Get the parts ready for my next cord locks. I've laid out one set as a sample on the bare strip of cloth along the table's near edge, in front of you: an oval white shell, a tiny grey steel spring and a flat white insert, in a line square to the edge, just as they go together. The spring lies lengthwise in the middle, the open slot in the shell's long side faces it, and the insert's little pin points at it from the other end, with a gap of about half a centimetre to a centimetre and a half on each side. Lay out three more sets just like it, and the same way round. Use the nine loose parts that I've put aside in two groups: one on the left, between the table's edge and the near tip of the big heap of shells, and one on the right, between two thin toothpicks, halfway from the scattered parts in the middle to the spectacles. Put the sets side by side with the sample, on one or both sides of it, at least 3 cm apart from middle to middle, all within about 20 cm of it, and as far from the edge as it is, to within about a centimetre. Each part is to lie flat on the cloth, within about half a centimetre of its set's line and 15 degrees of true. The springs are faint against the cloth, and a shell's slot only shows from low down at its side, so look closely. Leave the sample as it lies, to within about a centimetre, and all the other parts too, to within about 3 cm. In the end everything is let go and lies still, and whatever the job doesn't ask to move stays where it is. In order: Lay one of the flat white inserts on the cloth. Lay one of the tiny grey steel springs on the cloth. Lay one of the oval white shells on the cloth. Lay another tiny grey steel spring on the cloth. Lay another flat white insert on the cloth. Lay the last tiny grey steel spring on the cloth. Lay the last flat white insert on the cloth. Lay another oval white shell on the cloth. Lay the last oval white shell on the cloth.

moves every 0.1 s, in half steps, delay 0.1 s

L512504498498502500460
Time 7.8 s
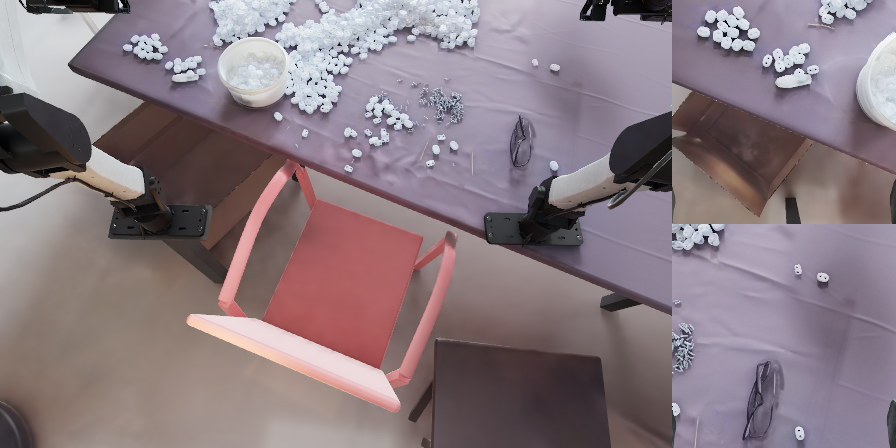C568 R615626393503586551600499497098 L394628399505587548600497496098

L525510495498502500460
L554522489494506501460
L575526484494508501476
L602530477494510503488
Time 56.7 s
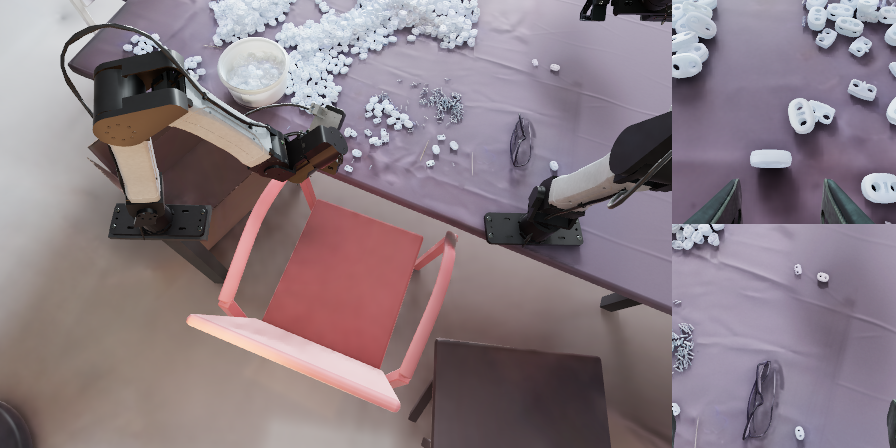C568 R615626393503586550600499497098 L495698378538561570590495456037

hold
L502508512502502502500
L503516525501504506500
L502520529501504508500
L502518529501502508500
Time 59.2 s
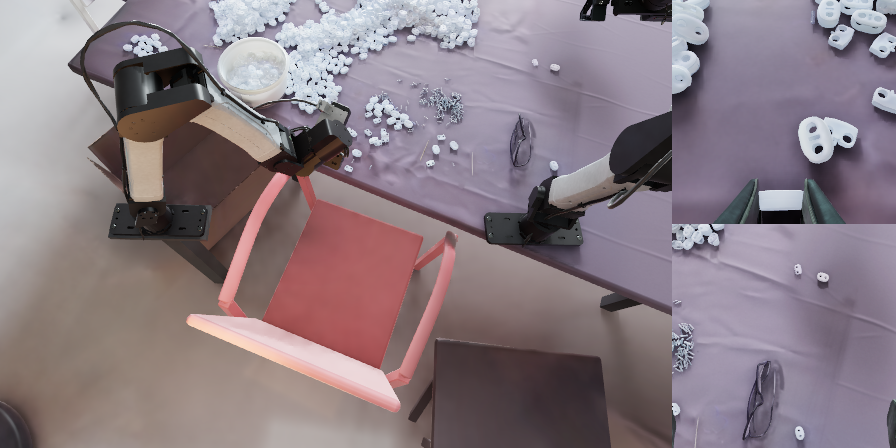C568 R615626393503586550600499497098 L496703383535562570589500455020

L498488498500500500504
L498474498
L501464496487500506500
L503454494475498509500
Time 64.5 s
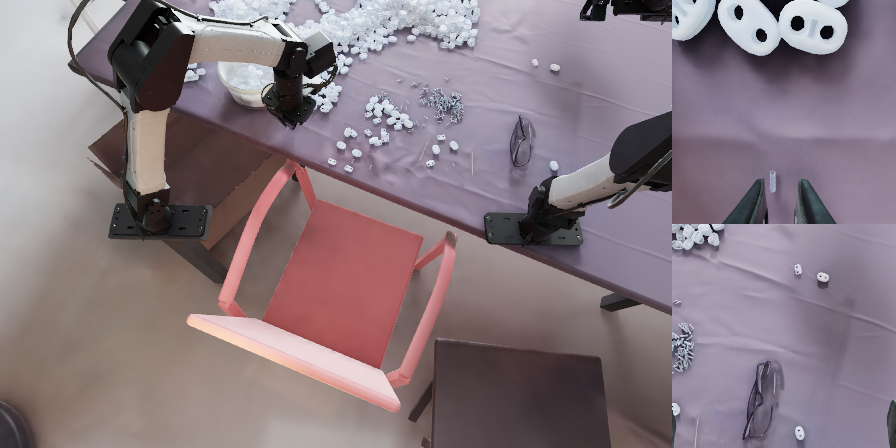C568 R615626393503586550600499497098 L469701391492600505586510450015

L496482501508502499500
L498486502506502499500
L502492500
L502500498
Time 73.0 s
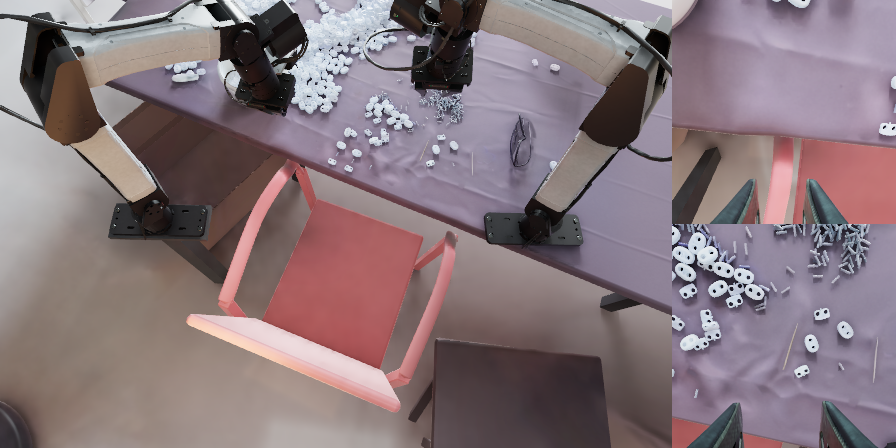C568 R544659380507598520599495487037 L462671380514598517596491474022

R477500503501508506500 L329434540517490508500
R485496504503506504500 L352448535515494510500
R487496504 L369456531511496510500
R490496503 L406466526509502509500
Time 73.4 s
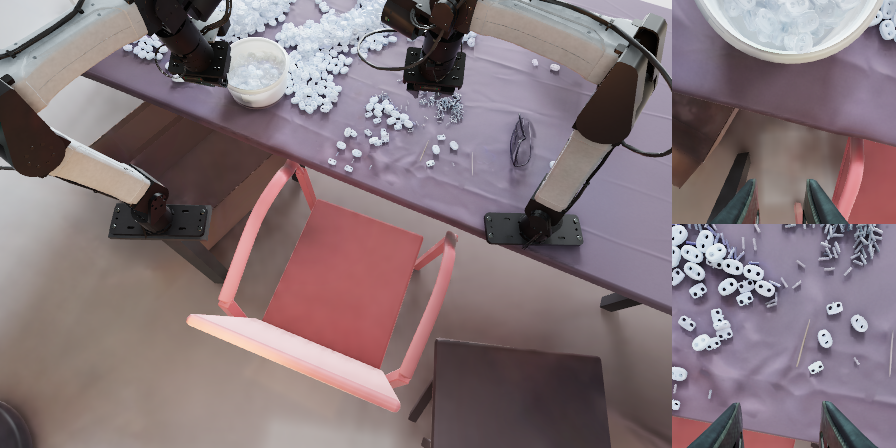C568 R541660380507598519599497483037 L436660387509596525599494485022

R489496505 L435468522507504505500
R494498503 L466476512508508501500
R496498503 L483482506506506501500
L492488501506506499500
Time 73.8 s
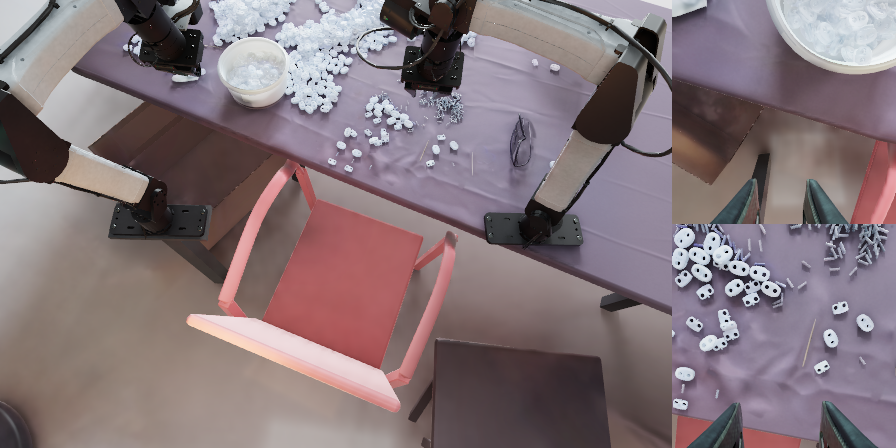C568 R540660380505598520598498482037 L426657390506596527599498486022

L494488501504504499500
L494490499
L494490501
L496490499
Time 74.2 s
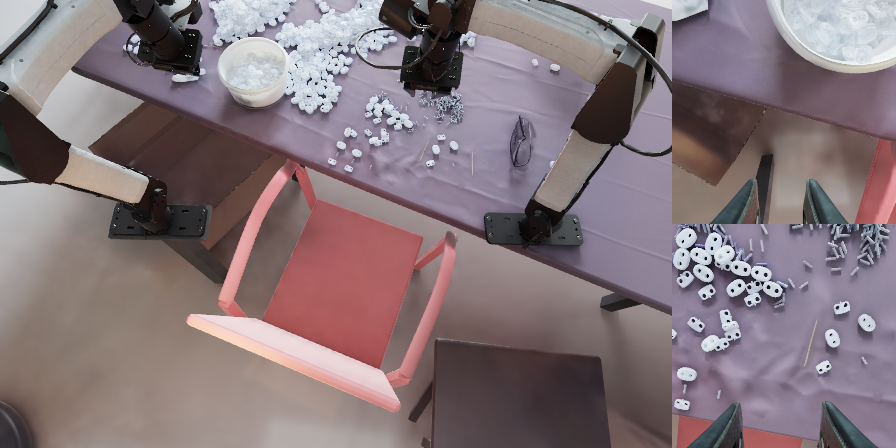C568 R540660380505598520598498482037 L425656390506596527599499484022

L498494500
hold
hold
hold
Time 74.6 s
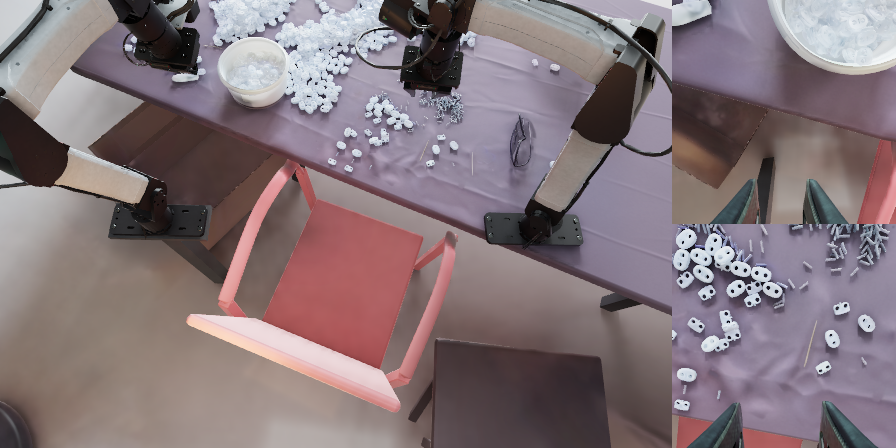C568 R540659380505598520598498482037 L425655390506596528599498484022

hold
R514516502500496502500
R528532504499492506500
R558568506499482508500
R582586505498476512500
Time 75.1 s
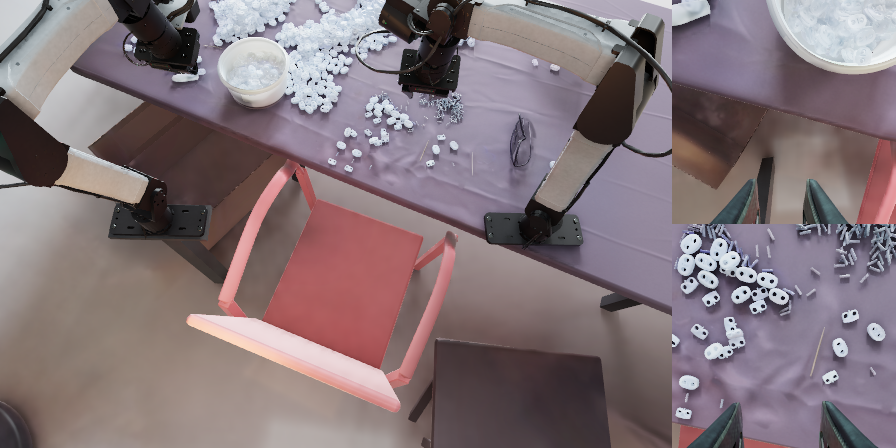C568 R540664382503597523599501483037 L425655390507596528599498484022

R590604506495468509500
R586616503493462507500
R571622495482458500500
R559616484474456495500
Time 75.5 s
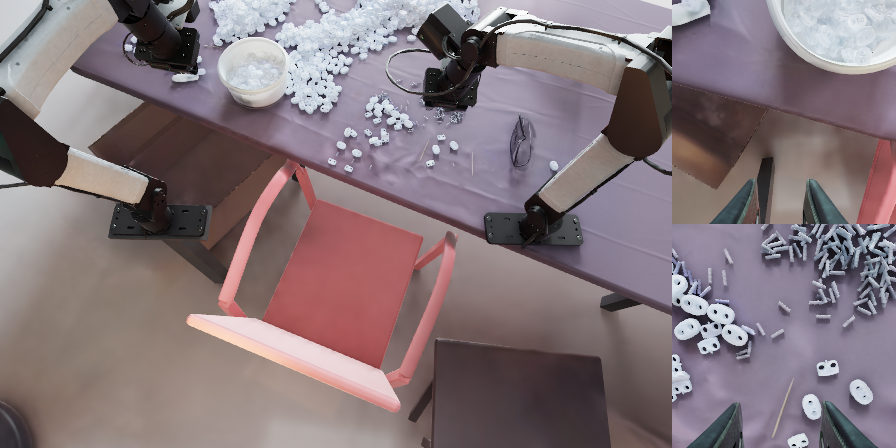C568 R553681387495597524599507492037 L425655390507596528599498484022

R533592476473462494500
R523580467469468492500
R510548469476478497500
R507526477484486500500
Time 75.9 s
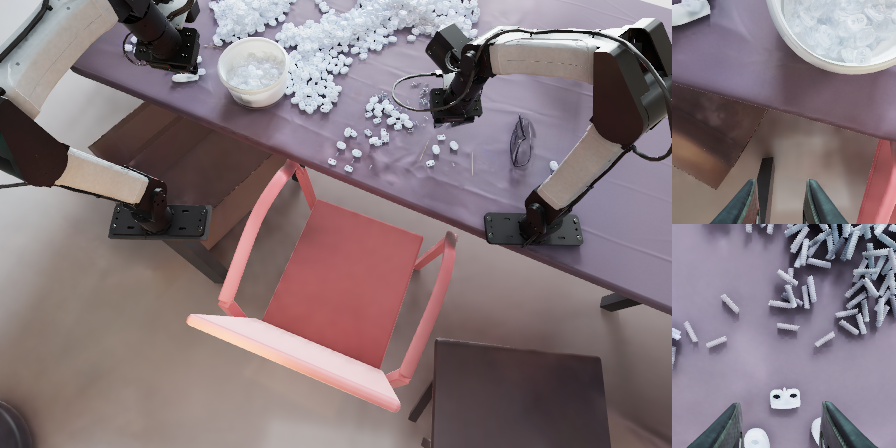C568 R559695387498599513600501507037 L425655390507596528599498484022

R507512481490492503500
R506510483492494503500
R508510483492496503500
R508510483492498503500
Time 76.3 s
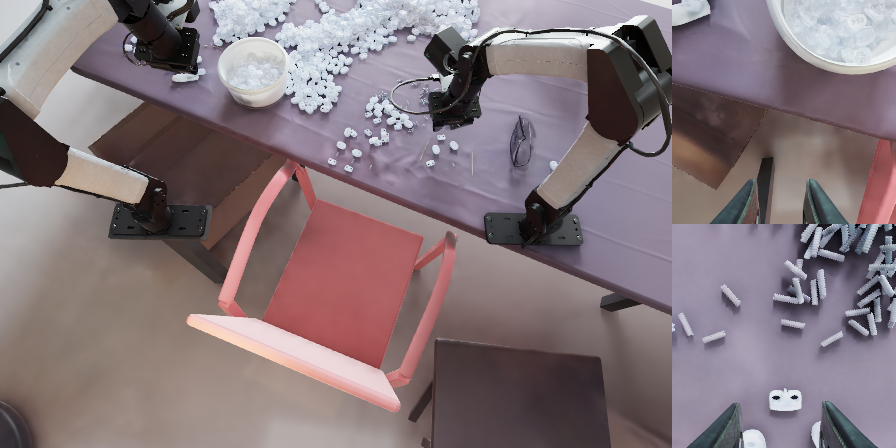C568 R559696386498599511599501511037 L425655390507596528599498484022

R508510483492498501500
R504506488
R503504494
R503502496
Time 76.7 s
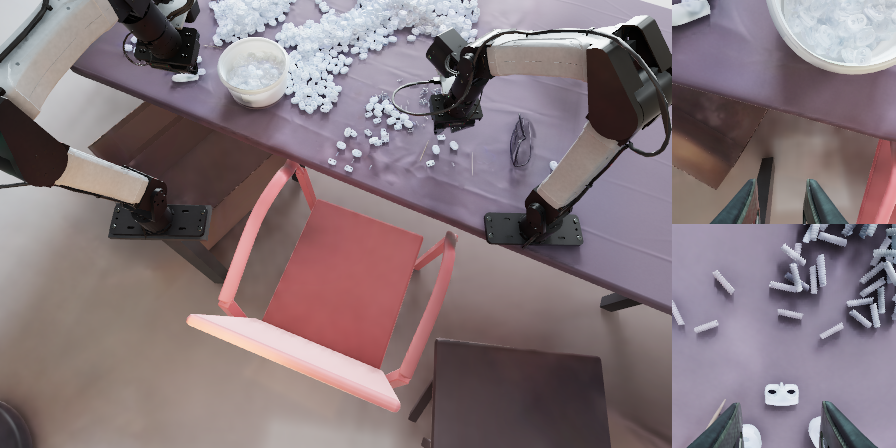C568 R559697385497600508599502512037 L425655390507596528599498484022

hold
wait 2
R494510497496502497500
R491522495493502495500
R493532493491502493500
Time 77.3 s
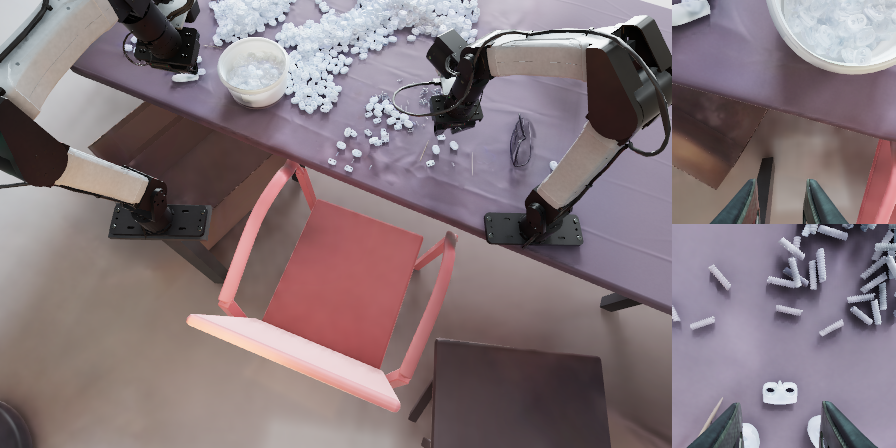C568 R560698384497600506599502512037 L425655390507596528599498484022

R495532493491502493500
R492520497495502495500
R492514497
R492510499
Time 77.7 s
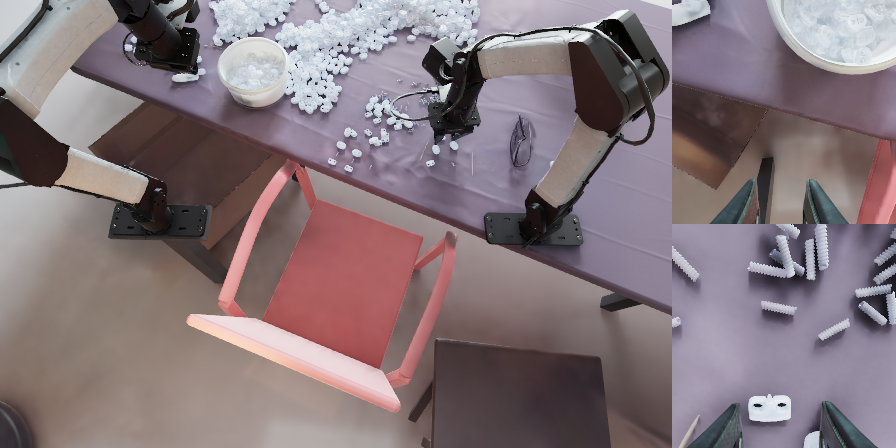C568 R561702383501600501599499511036 L425655390507596528599498484022

R492510499
R492510499
R492510499
R492510499
R492510499
R492510499
R492510499
R492510499
R492510499
R492510499
R492510499
R492510499
R492506499
R492502499
R492502499498502498473
R490502501498502498473
R492504501498502498488
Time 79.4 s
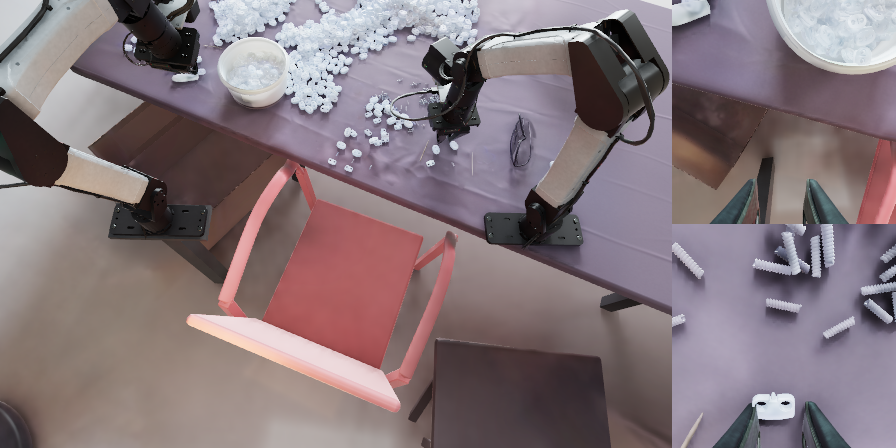C568 R560702382500600500599500512018 L425655390507596528599498484022

R492502503500502498495
R492504503500502498495
R492504503500502498495
R487484508506502503505
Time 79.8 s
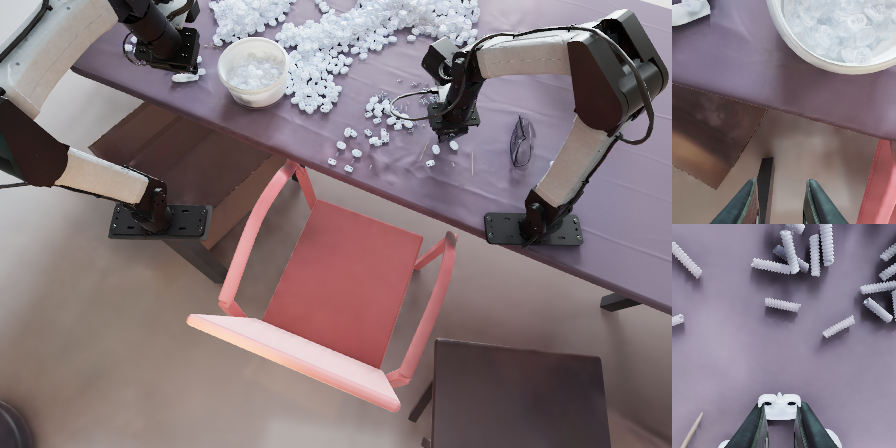C568 R560702382501600500599499511015 L425655390507596528599498484022

R484466514513500510500
R480448517518502515500
R475430521524502519500
R449428501520510519500
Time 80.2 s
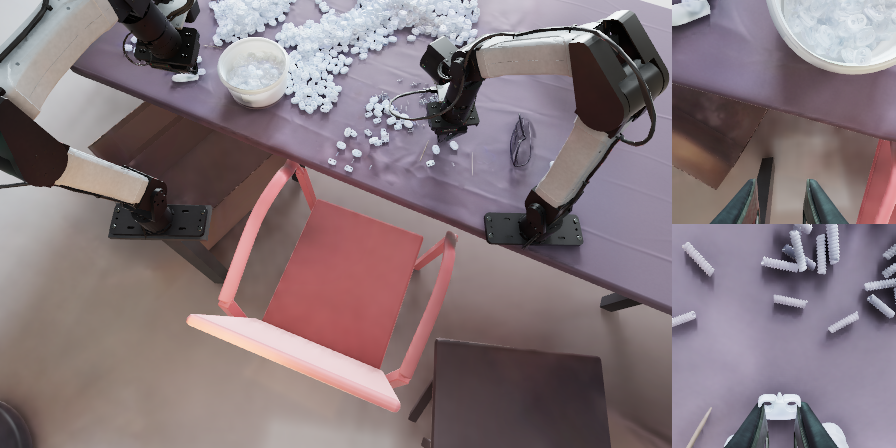C568 R559700382500600502599500511015 L425655390507596528599498484022

R426438480512516516500
R391456455504528513500
R370466444500540514500
R356478432496550512500
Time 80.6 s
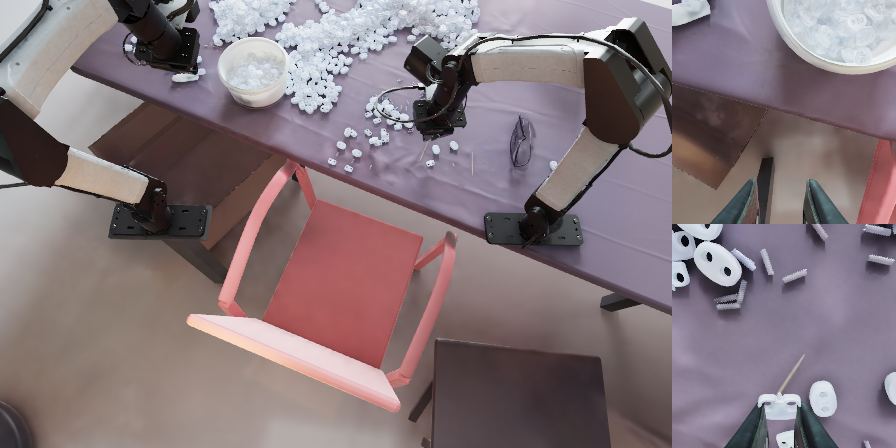C568 R546693377495600507600505508015 L425655390507596528599498484022

R355488424491556509500
R362496427491560507500
R372500434493562507500
R405514453492560501500
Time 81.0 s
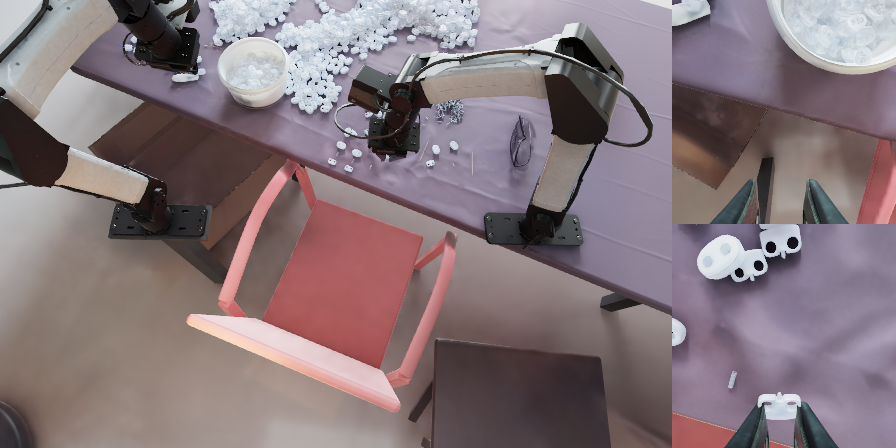C568 R522694363494600504599506488015 L425655390507596528599498484022

R434524467493558495500
R470528486495546493500
R488524496497536494500
R496514503499522496500
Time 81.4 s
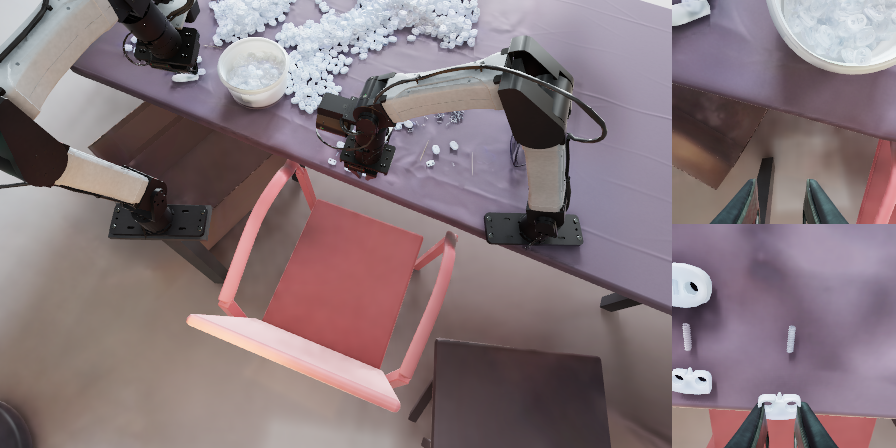C568 R513700356501600500594499465015 L425655390507596528599498484022

R495508505500514498500
R493500505502506502500
R493498505
R495498505
